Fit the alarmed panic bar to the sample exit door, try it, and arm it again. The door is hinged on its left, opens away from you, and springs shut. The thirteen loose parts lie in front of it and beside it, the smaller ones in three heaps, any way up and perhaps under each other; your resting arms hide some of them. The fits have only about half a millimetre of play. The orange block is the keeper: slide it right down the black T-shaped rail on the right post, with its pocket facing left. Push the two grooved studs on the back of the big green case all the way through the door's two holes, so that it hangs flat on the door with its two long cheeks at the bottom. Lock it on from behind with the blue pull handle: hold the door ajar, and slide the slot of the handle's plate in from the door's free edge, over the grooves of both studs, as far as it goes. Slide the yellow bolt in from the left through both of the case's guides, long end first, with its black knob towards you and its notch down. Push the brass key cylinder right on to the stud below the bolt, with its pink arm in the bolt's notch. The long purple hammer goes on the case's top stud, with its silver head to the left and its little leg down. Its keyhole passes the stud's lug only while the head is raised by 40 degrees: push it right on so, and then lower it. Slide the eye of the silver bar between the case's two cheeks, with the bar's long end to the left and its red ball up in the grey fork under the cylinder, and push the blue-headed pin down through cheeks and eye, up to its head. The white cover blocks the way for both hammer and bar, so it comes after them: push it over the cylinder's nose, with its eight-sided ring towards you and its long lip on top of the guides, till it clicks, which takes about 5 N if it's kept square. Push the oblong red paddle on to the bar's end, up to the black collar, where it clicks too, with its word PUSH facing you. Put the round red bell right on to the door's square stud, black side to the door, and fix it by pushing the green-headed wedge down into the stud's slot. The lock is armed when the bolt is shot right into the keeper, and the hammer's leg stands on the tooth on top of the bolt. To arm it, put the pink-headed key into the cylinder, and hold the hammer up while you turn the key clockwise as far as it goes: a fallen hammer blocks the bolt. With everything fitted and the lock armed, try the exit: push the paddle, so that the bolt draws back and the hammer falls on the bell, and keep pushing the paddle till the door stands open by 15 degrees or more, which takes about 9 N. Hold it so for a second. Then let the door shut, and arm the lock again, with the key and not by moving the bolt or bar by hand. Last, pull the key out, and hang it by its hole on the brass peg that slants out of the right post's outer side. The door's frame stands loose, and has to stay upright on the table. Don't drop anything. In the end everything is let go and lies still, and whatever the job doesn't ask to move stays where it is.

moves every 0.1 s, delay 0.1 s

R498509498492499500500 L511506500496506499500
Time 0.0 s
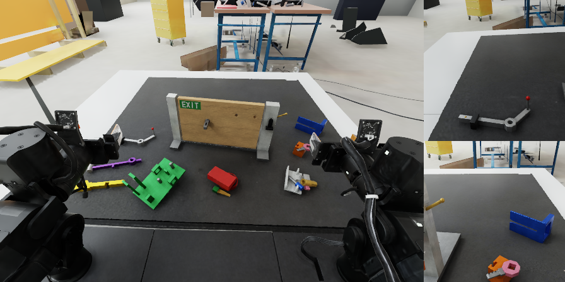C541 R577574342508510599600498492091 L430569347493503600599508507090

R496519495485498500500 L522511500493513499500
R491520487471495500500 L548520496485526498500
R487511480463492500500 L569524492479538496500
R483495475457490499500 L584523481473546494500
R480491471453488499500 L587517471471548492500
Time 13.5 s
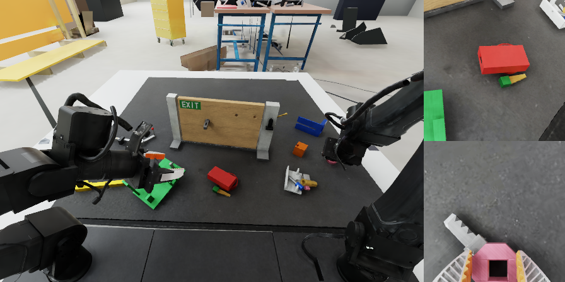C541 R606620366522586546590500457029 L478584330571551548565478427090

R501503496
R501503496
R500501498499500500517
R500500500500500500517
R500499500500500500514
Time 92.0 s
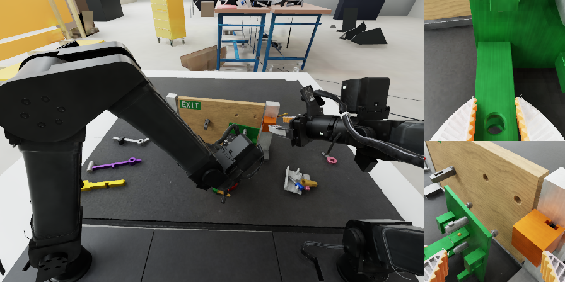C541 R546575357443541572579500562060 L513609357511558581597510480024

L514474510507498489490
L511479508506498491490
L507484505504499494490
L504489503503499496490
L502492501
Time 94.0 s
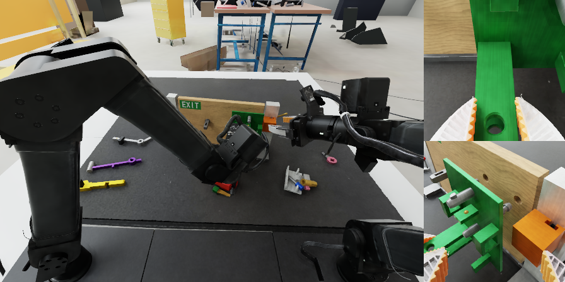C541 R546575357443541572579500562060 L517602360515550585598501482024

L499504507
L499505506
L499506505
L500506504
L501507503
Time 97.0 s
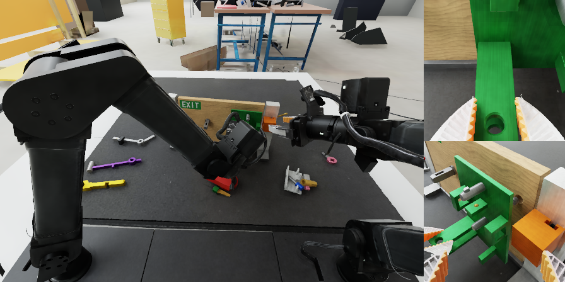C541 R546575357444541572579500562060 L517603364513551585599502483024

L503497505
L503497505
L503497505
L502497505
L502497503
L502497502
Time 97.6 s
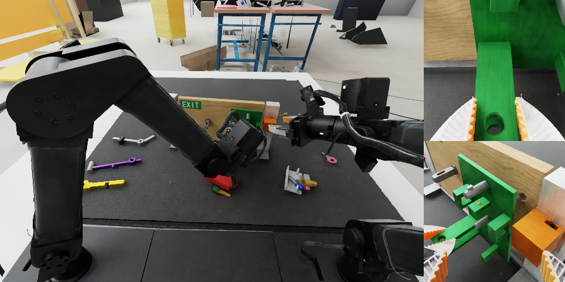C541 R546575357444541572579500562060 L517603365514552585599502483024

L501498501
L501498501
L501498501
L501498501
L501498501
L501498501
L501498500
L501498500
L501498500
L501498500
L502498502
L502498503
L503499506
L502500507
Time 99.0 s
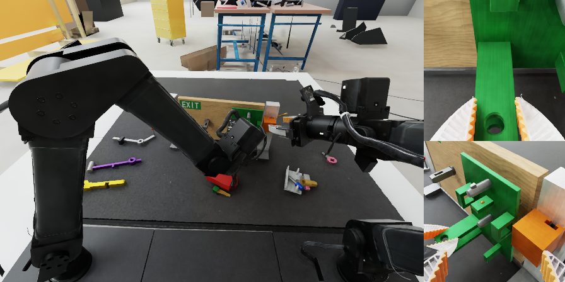C541 R546575357444541572579500562060 L518602366515551585598501482024

L502500507
L502501507
L501501505
L501501503
hold
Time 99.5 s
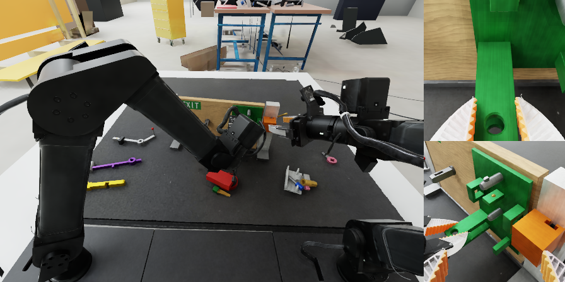C541 R546575357444541572579500562060 L519602370514551585599501483024

hold
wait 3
L500501499500499500528
L500501499500500500528
L498503498500500501520
L488518491496500507500
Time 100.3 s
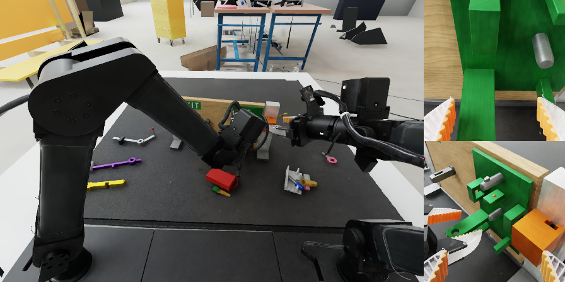C541 R546575357444541572579500562060 L523596373518545588598493483050

L485523489494500509500
L485524489494500510500
L487521490494500509500
L490516492496500507500
L494511495497500504500
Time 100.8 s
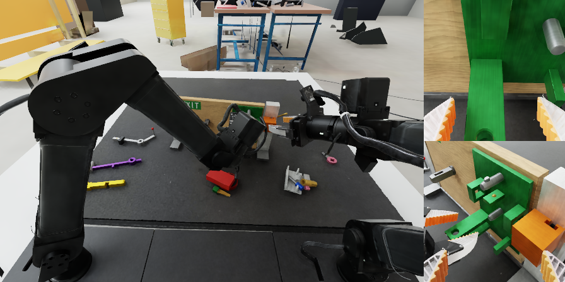C541 R546575357444541572579500562060 L520600371516548586599497483050

L496506497498500503500
L499502499
hold
hold
L502498501
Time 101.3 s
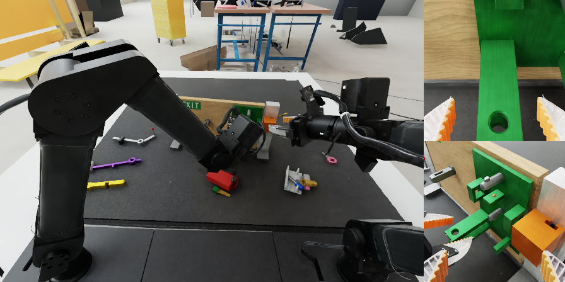C541 R546575357444541572579500562060 L518603370514551585599501484050

L502498501
L502498501
L502498501
L502498501
L502498501
L502498501
L501497497
L501495492500501500500
L504488487501506500500
L507480482501510500500
L509466486503518500500
L512454493505525499500
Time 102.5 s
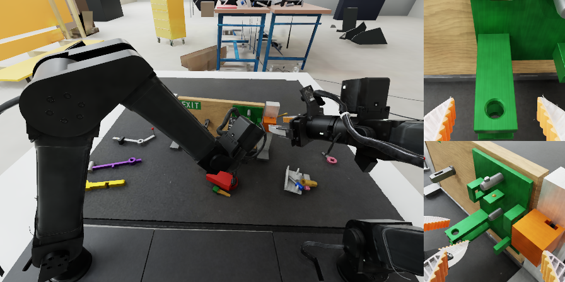C541 R546575357444541572579500562060 L518601367516551585598502481050

L512449498505529498500
L512449500506531498500
L508452503506528497500
L508455502506525497500
L506464501505518496500
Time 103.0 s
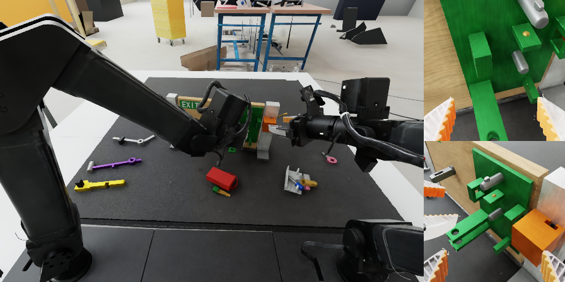C541 R546575357444541572579500562060 L519585369537547580590502457050

L504472500505512496500
L505481497503509497500
L505485496503507497500
L505486497503506497500
L504486497503506497500
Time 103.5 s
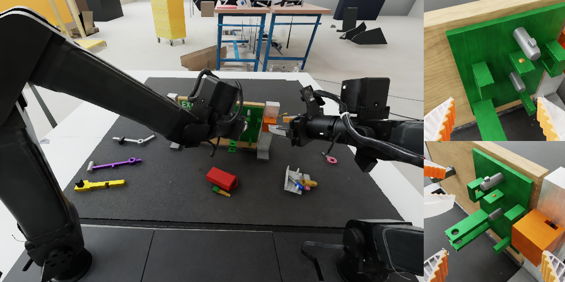C541 R546575357444541572579500562060 L519580370543545578587503451050

L504486497503506497500
L504486497503506496500
L503487497502505497500
L503491498502503497500
L502496499
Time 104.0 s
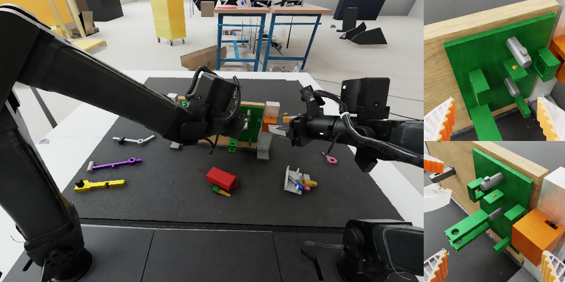C541 R546575357444541572579500562060 L520577369547543577585502447050

hold
hold
hold
L502500503500500500460
L504501506500500500460
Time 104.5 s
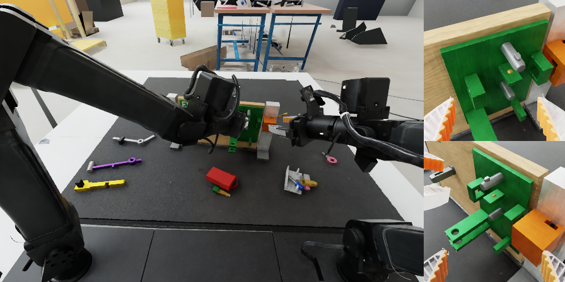C541 R546575357444541572579500562060 L521576369549541577584501446041

L508504511500500500468
L512506516500500500488
L516510520
L517512522
L515511520
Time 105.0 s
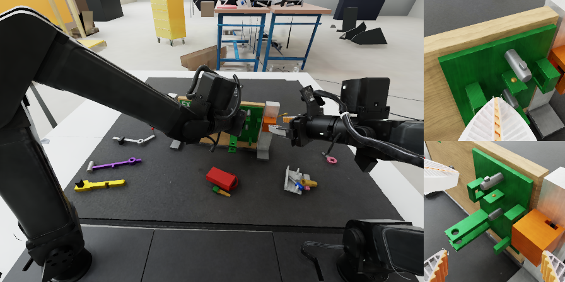C541 R546575357444541572579500562060 L523578373549542577584501446000

L514510519500499500500
L512508519500497500500
L510508519499495501500
L509507518499493501500
L508507517499491501500
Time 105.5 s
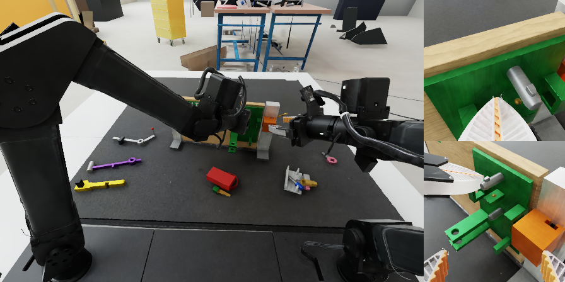C541 R546575357444541572579500562060 L526580378548541577584501447000

L505510518498490502500
L504512517497489502500
L505511515498490502500
L505510513498492502500
L503510510498493502500
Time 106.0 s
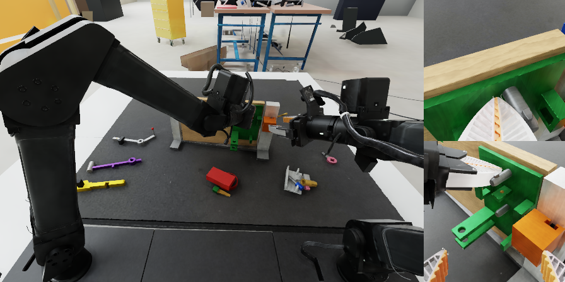C541 R546575357444541572579500562060 L529579382545540580587501451000

L501510508498494502500
L501510507498494502500
L501509507499494501500
L501509507499494501500
L501509507499494501500
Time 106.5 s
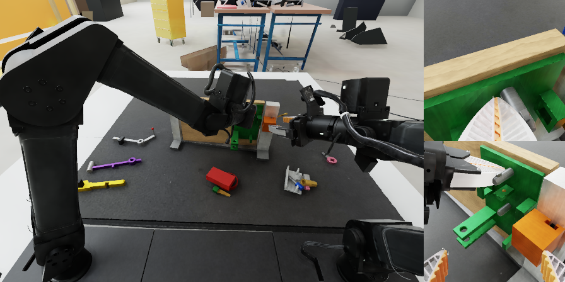C541 R546575357444541572579500562060 L529579383544540580588501452000

L500509506499495502500
L499509502498497502500
L498509500498499502500
L498508498498500502500
L499508498498501502500
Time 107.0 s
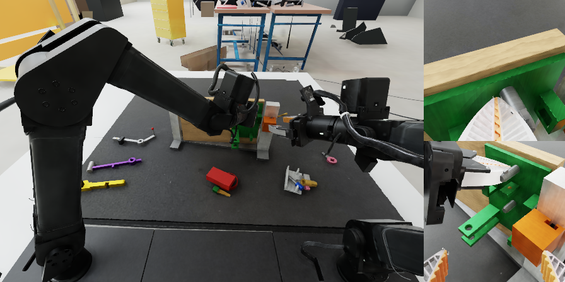C541 R546575357444541572579500562060 L530580385540540583590500456000

L499507499
L499504500
hold
hold
hold
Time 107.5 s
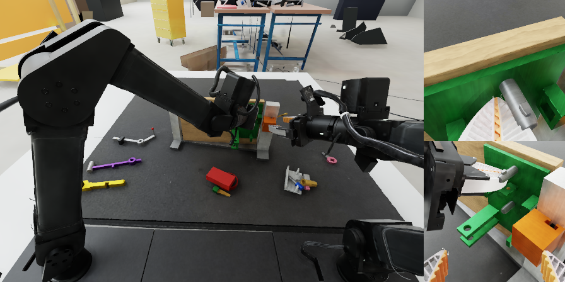C541 R546575357444541572579500562060 L530582384539542582590501456000

R506505501495502500476
R511511502489505500476
R528511512480513499487
R542505524474519499500
R557496537471527500500
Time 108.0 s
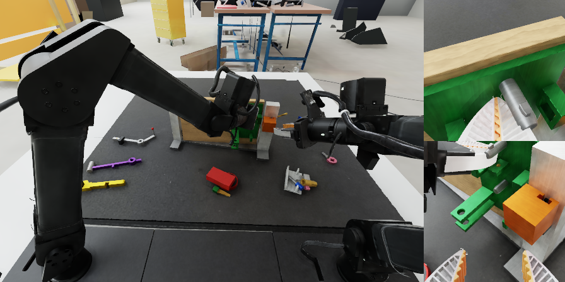C541 R550579358449551569583507556037 L530582384540542582590501456000

R564497541468531501500
R565504542465536502500
R564508543464539503500
R563515541465542502500
R564520537465543501500
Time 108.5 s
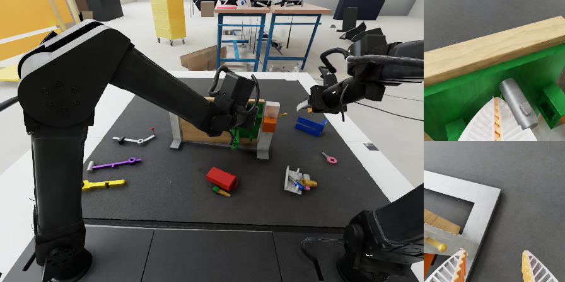C541 R576577382478577560597522508037 L530582385540542581590501455000

R565528530466544499500
R567533525466545497500
R564538517469543495500
R562540513471540494500
R552538507477533494500
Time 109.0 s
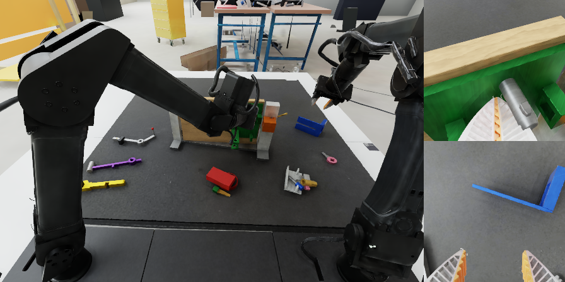C541 R600587400504594534588513454037 L530582385540542581590501455000

R544534505482527494500
R529525500488518496500
R519516503493511497500
R511509499495506498500
R507506498497504498500
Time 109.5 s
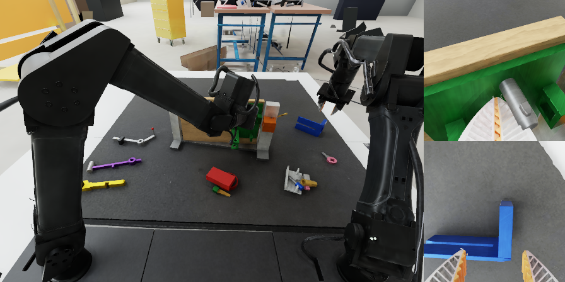C541 R610595405514596523577504437037 L530582385540542581590501455000

R506507494496503499500
R505507494496503499500
R505507494496503499500
R505507494496503499500
R505507495496502499500
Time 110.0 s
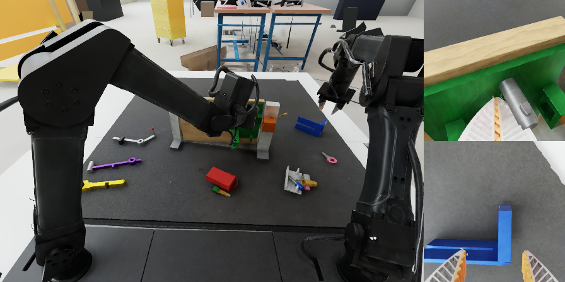C541 R611595405515596522576503436037 L530582385540542582590501455000

R503506497497502499500
R502503499
hold
R500498501
hold
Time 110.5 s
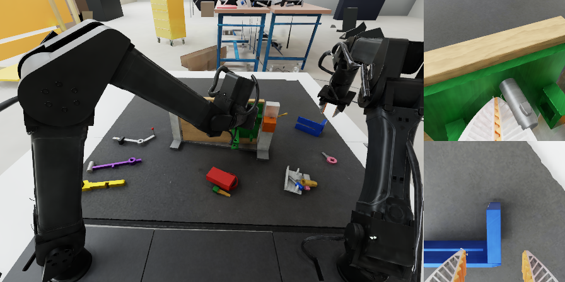C541 R612597404516597518575500434037 L530582385540542582590501455000

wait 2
R501502503502499500500
R502505506
R503512508503500500500
R504519508
R504523508
R504527506
R504527506500499500500
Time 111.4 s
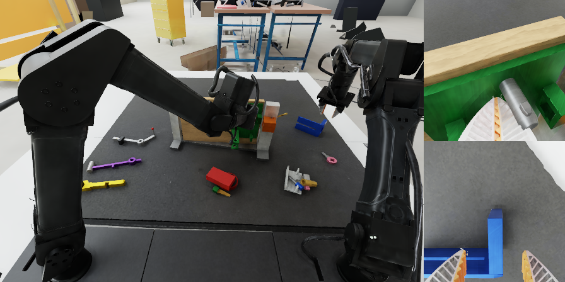C541 R612600405517597520575500434037 L530582385540542582590501455000

R504526506
R503524505
R503521504500499500500
R503518502
R503516501 L500497501
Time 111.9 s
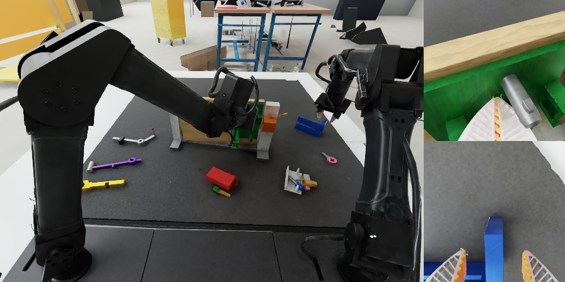C541 R613607406516597518575500433037 L529582384540542581589501455000

R502512501 L501496501
R502510501 L501497501
R501508501 L501497501
R501507501 L501497501
R501507501 L500497501
